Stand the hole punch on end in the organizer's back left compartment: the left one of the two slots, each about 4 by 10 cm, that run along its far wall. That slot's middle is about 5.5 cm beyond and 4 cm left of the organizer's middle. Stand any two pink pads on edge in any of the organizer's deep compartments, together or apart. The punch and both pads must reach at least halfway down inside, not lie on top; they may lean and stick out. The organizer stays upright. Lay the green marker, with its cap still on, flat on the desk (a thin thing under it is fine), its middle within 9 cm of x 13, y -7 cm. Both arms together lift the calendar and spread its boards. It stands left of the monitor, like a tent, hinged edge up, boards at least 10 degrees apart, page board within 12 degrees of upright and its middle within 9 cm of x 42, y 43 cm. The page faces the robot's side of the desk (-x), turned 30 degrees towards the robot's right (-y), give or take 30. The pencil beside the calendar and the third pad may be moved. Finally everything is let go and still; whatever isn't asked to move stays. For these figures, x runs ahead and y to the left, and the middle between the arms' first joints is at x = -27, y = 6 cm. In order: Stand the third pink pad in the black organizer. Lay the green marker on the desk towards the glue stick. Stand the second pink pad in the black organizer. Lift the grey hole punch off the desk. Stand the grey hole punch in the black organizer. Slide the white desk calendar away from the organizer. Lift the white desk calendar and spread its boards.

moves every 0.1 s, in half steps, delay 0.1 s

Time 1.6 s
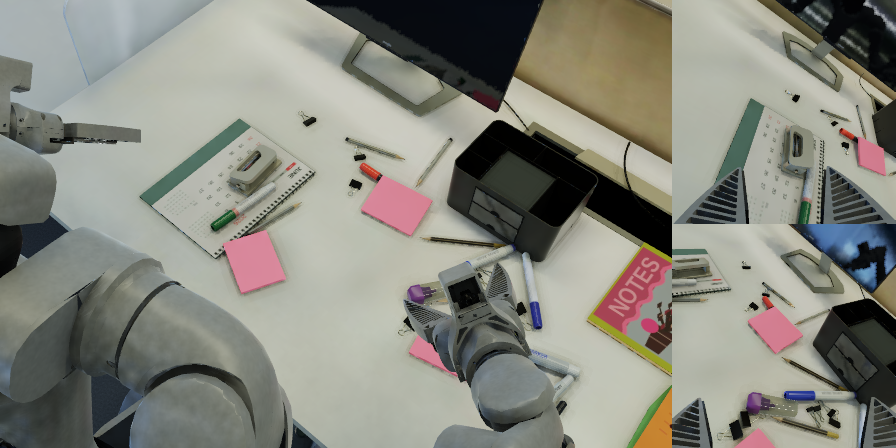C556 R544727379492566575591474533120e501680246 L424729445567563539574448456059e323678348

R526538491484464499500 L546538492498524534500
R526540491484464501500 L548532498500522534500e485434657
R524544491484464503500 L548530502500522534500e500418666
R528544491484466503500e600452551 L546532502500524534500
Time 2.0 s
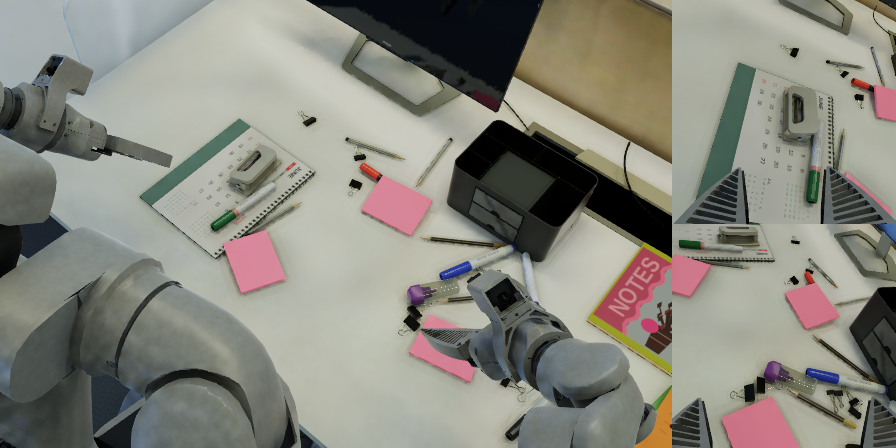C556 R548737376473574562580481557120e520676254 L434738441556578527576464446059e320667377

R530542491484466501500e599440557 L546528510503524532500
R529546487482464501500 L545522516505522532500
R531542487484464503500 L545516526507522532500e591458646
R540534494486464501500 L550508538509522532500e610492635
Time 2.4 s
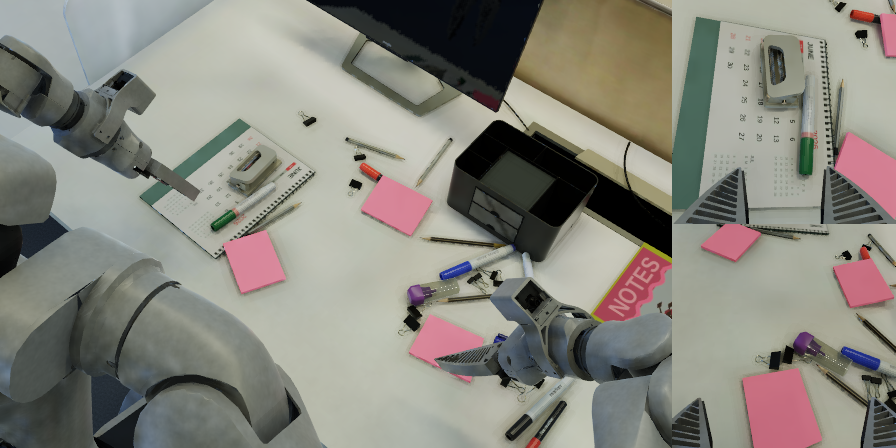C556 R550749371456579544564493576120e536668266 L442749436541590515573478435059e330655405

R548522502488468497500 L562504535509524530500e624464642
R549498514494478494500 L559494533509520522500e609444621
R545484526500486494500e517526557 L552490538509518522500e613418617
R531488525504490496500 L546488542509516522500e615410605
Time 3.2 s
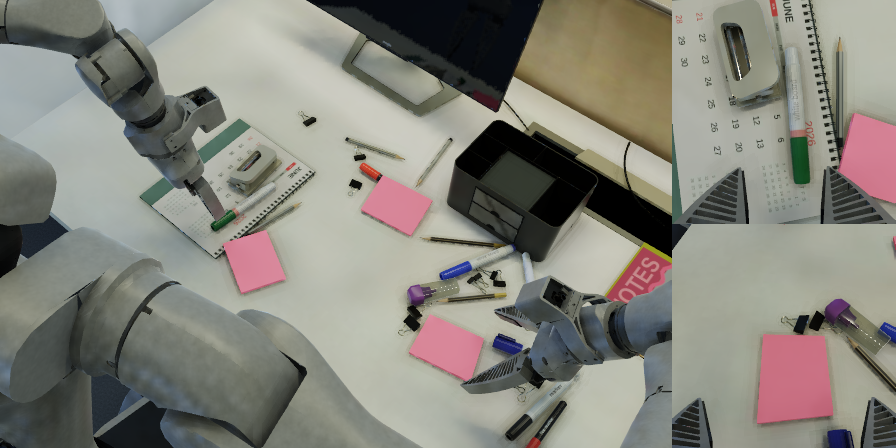C556 R556756369448581526547502588120e547668284 L452755438519598511563496423059e360641435

R512488511 L521488513502504500500
R504494504 L512502499500504504500
L510506496500504506500e537474516
L512502501500504504500e539470514
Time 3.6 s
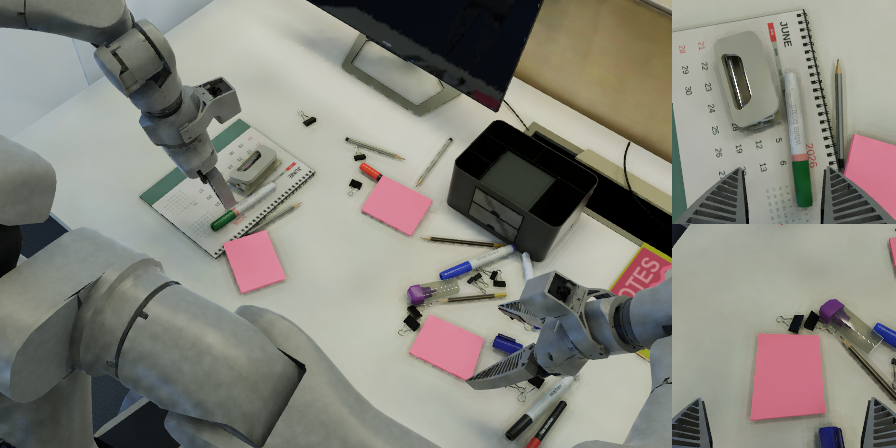C556 R558755371449582526546500589120e548667285 L454756438516598511561499421059e367637438

L522492507502504502500
L516496503
L506500498
Le514484505
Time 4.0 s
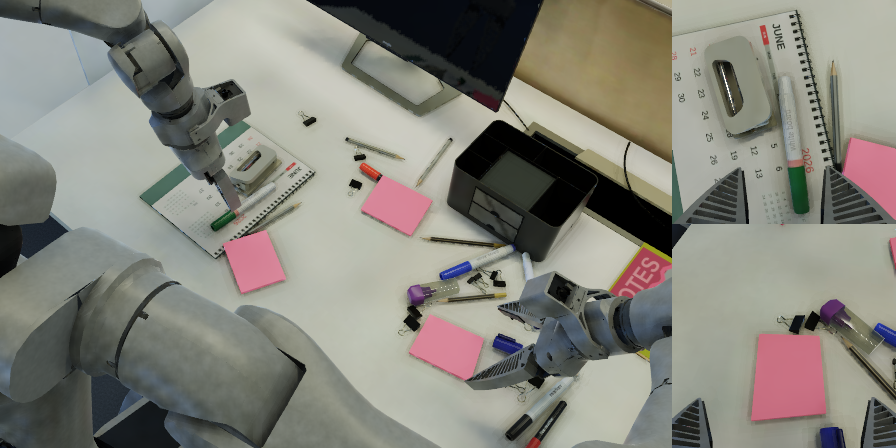C556 R558755370448581527546501589120e548667285 L457755439515598511560500420059e372634439

Le512484505
L510492506
hold
L496506496
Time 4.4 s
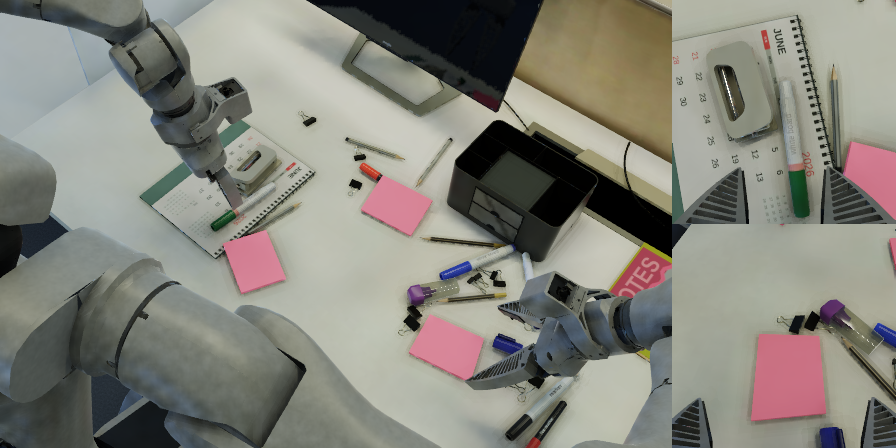C556 R558755370448581527546501589120e548667285 L457755439516598512560500420059e372633439

L496504496
hold
hold
hold
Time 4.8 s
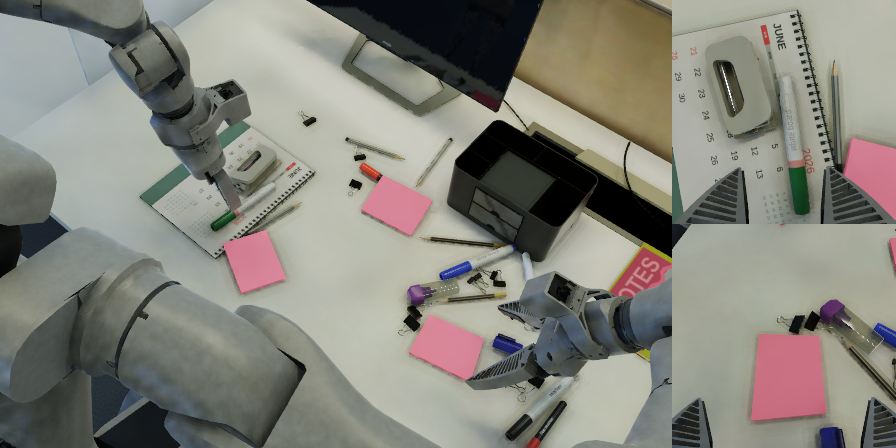C556 R558755370448581527546501589120e548667285 L457755439515598511560500420059e373633440

hold
R498516504500502498469 L508498498498494502475
R496530508500506498469 L514496499498488502475
R486544503498504500487 L522502505502482500489
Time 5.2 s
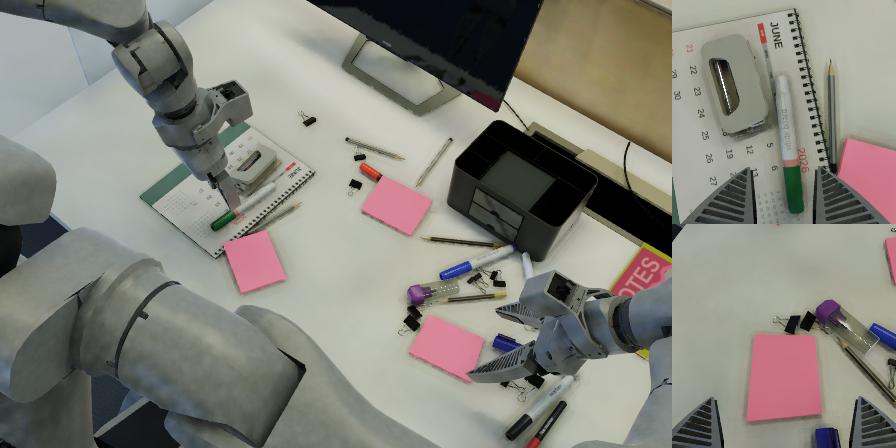C556 R558756372450582529548499588084e547668285 L458755438514598510563499422032e375632440

R480550501498500500505 L524508505502480500500e538482506
R482548505 L518522507502488500500e540484506
R488538509 L519524515
R492524508 L509522514
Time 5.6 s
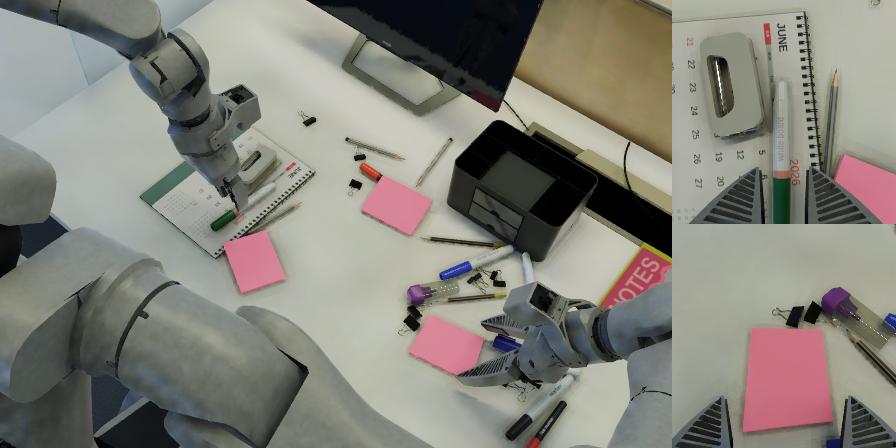C556 R554765373449582528548500588088e546671286 L462759438513598512570499428033e381631441

R498512504 L504522508
R502508500 L502524506e526484501
R502506498 L502522506e530478501
R500504498e506490500 L511506517
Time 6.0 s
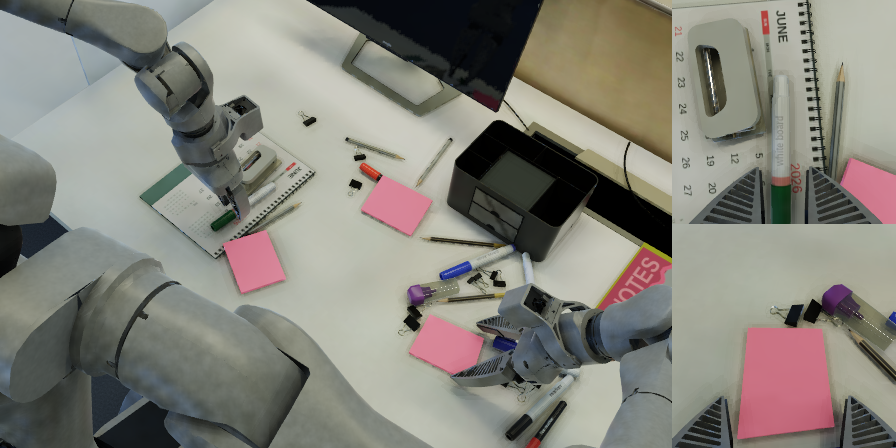C556 R554766373449581528549500587088e546673286 L461764438513599511570499428033e384631441

R500504498e506490500 L509506512
R504496506 L502508508e518484501
L500508506e522478499
R500502500 L507500512
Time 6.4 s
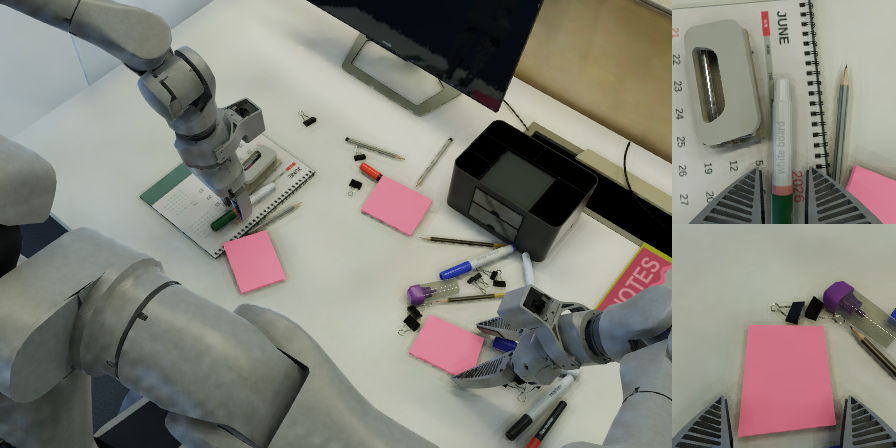C556 R554767373450582528548500588088e546672286 L462766439513598512570500428033e387628441

L508504508
R500504498 L502510504
R500506496 L500508502e520484499
R500504498 L500504504e522476499
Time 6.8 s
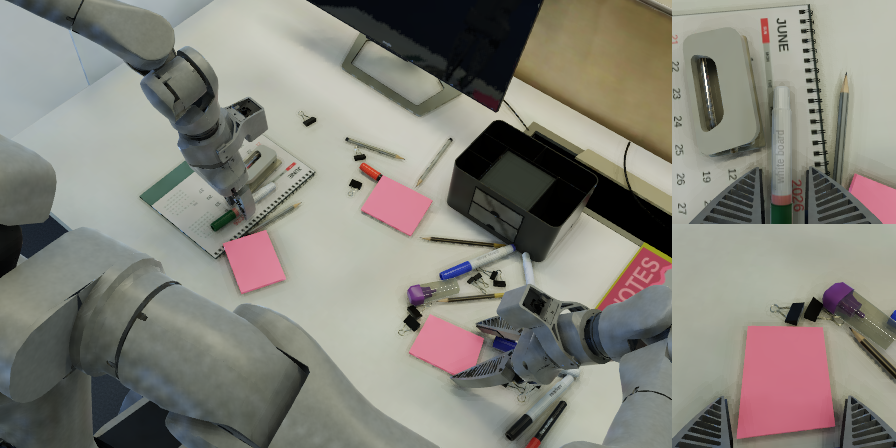C556 R554767373450582528548500588088e546672286 L462768439513598512570500428033e390627441

L508492508
L506494506
hold
hold
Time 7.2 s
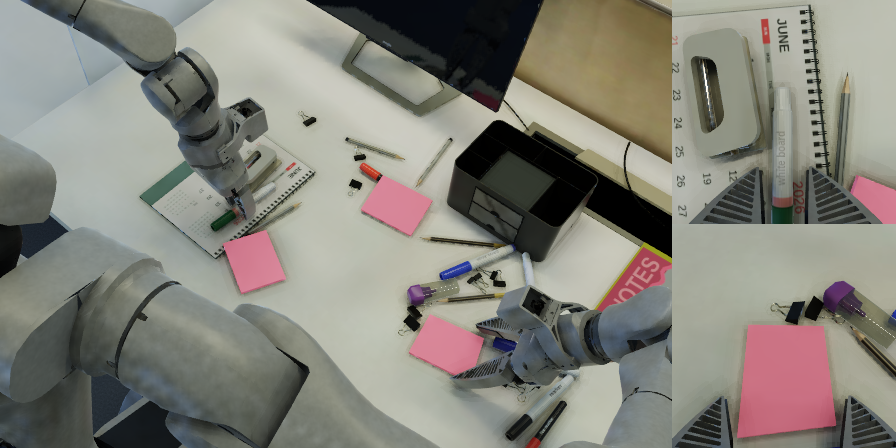C556 R554767373450582528548500588088e546672286 L463767440513598513570500428033e392624441

hold
R500500500500500500475 L498500502500500500475
R500500500500500500475 L498500502500500500475
R500500500500500500489 L500500502500500500488
R500500500500500500492 L500500502500500500495
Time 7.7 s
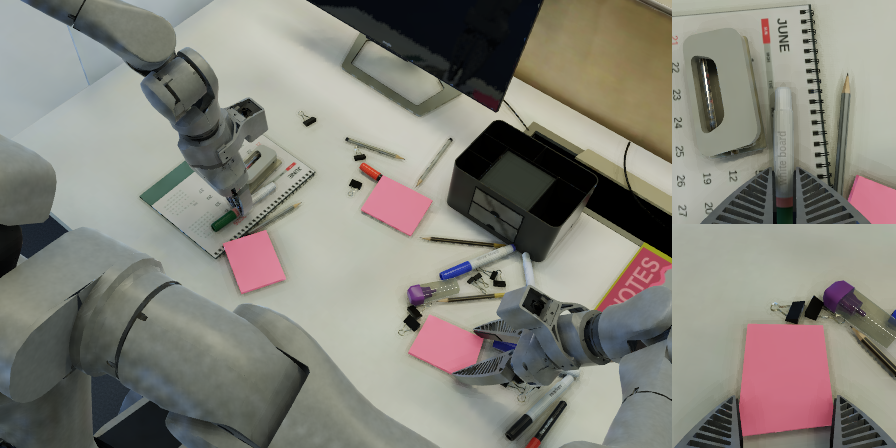C556 R554767373450582528548500588072e546672286 L463767440513598513570500428014e392624441

R500500500500500500492 L500500500500500500495
R500500500500500500492 L500500500500500500495
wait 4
R500484500 L500488500
R500466500 L500474500
R508436510502498498490 L504448498
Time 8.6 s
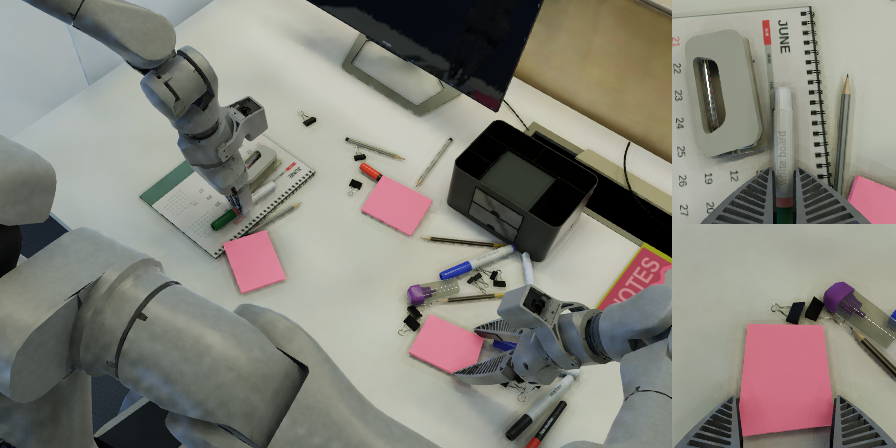C556 R554765373450582528548500588072e547669286 L463765440513598512570500428014e391622441

R515418519504496492490 L508428496500502500490e498442492
R527428531509492486490 L527444489500506500490e522446491
R534446540513488483490 L545464482502510500490
R538452548515486481490 L549480474502512500490
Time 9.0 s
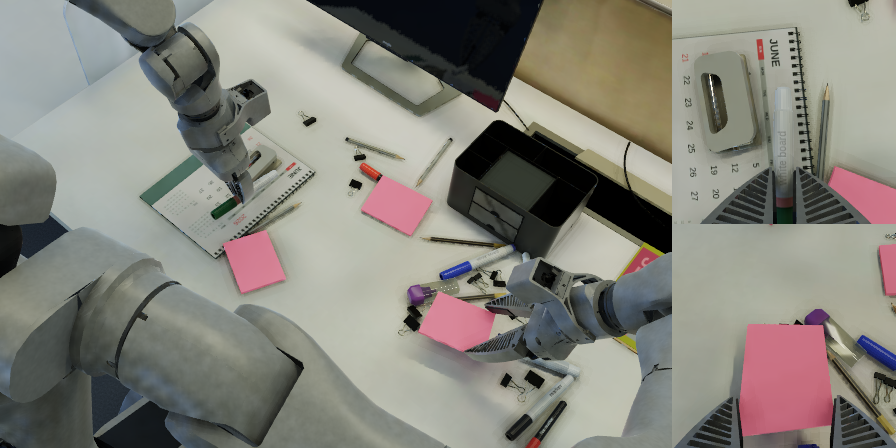C556 R558752378455584529543492590072e549663285 L467755437513598511568500426014e394615440

R538448554515486481490 L554490468502512500490
R537448556515488481490 L560498463500512500490e571486485
R535448556515488481490 L564504457500514500490e579486480
R522466537511492488490 L545500478502510500490
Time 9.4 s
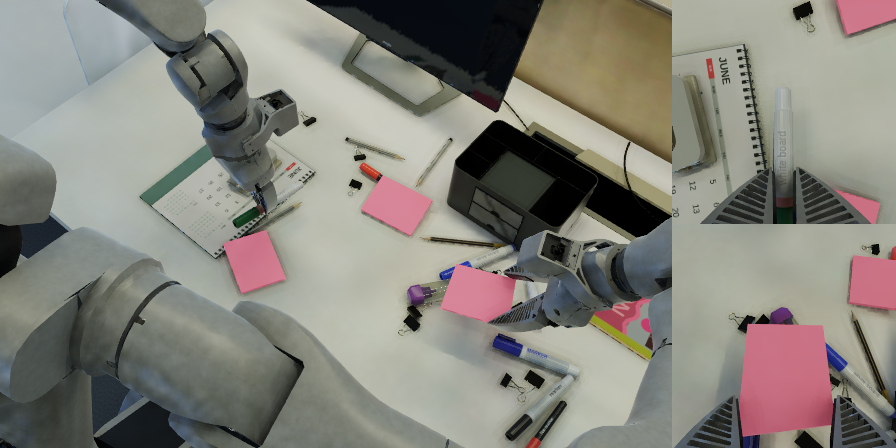C556 R566744387464587534534479592072e551663288 L478754430514598510561500421014e405613437

R522464537511490488490e501510516 L545500474502510500490
R532460544513488483490 L556502467500512500490
R536450554515488481490 L562504455500514500490
R522466535511492488490 L537506470500508500490e549490476
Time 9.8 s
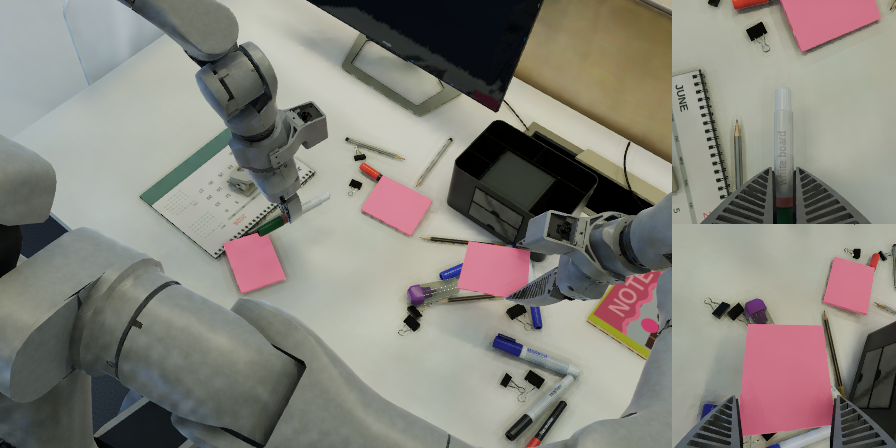C556 R571737395470588537524469592072e551664292 L488754425515598510555500417014e415613434

R522466537511492486490 L540506468498508500490e549490474
R532464542511490482490 L557500471500512498490
R534454552513488481490 L564502461500514500490
R536452554513486477490 L552516460500512500490
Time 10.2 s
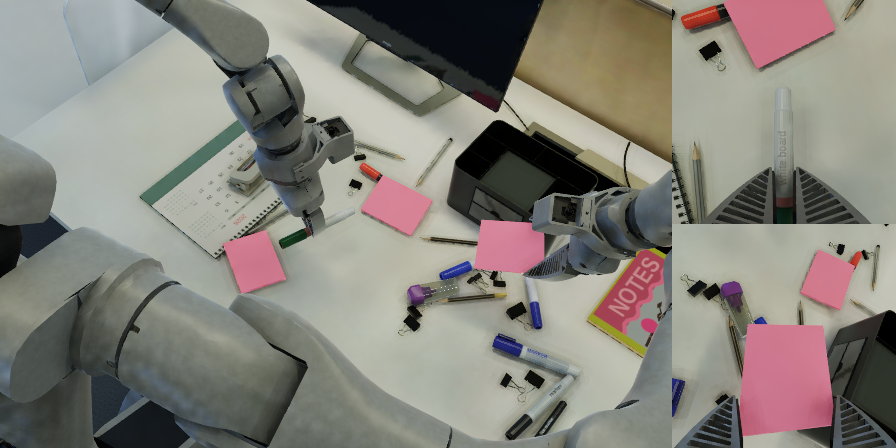C556 R577731402477588542514461591072e552664296 L497754419516598509549500413014e425613429

R535454556513484475490 L550526462500510500490
R524464545511486482490 L535524474500508500490
R524470547509486480490 L525534481
R532468554507484472490e509490532 L517548487
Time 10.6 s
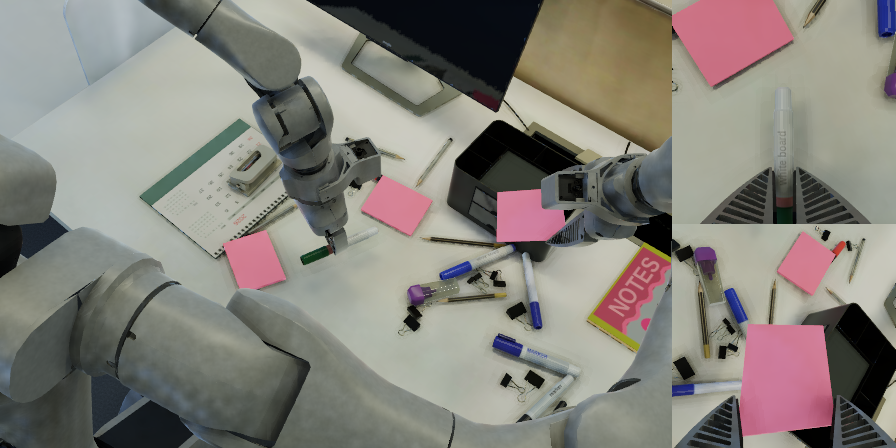C556 R583725411486588545498454589072e553664302 L505759414516598508545500411014e432618425

R531466562509480468490e508488534 L511550488
R533460564510480466490 L508540492
R523472557506480466490 L506524496
R517480555504480466490 L504512498
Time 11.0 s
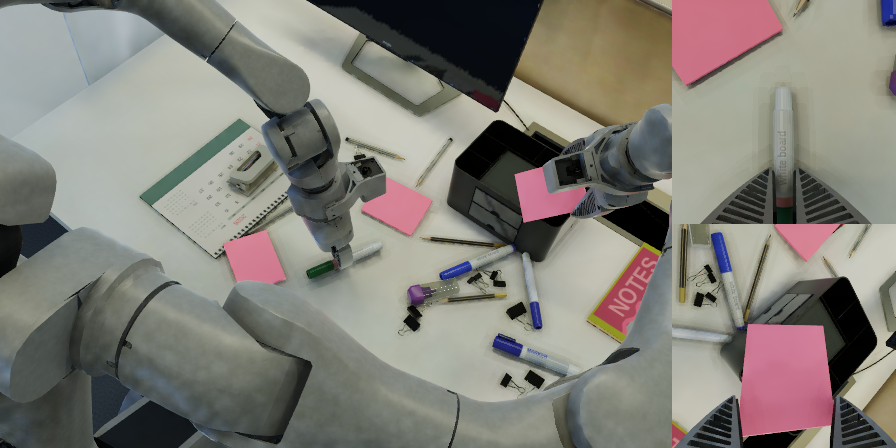C556 R590720421501588548476454585072e554664309 L506767413516598508545499411014e435623423

R514488553502480466490 L504504500
R510492551500480466490 Le508494492
R508494548498480466490e501496522 Le508492492
R508496548498480466490e501496518 L504498500
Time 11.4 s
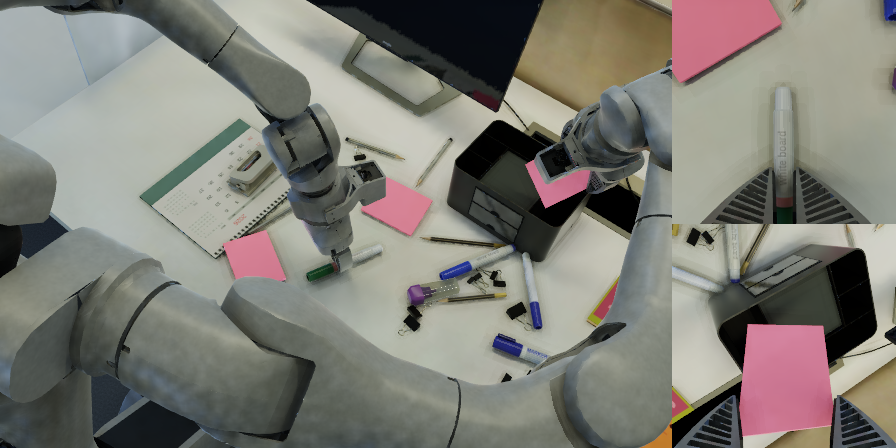C556 R593721430516587547454464581072e554665315 L506767413516598508545500411014e436623423

R514488551500482464490
R512492551500482464490
R508498548500482464490
R506498544499482468490
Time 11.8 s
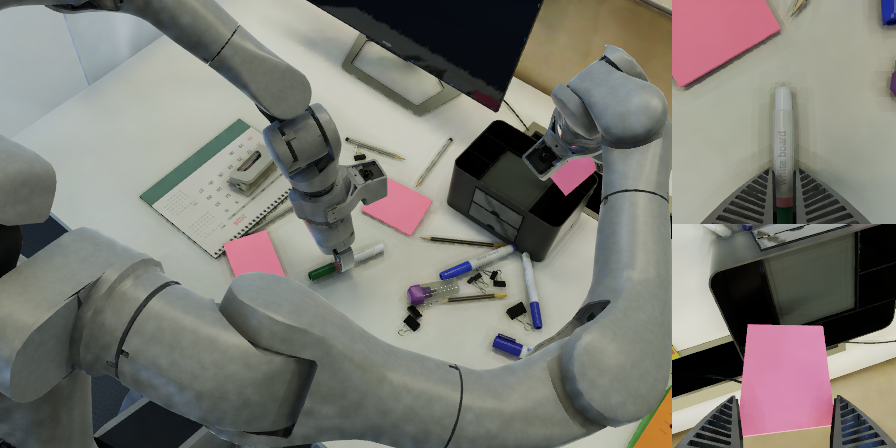C556 R598720438532581549437480575071e553665319 L506767413516598508545500411014e436623422

R499498530499488482490
R499496524499492484490
R505496524501492482490
R501500524501490484490
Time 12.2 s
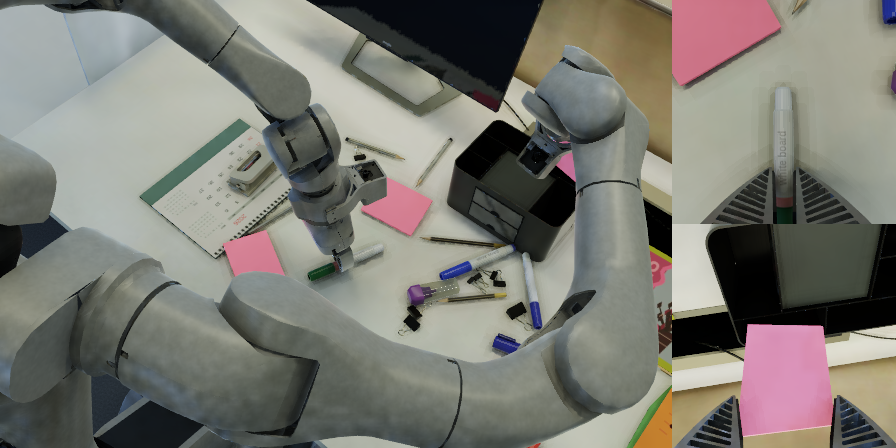C556 R599720444540576551429490570071e552667321 L506767413516598508545500411014e437623422

R501500518499492488490
R499500514498494490490
R501496514500496490490
R501498514500496492490
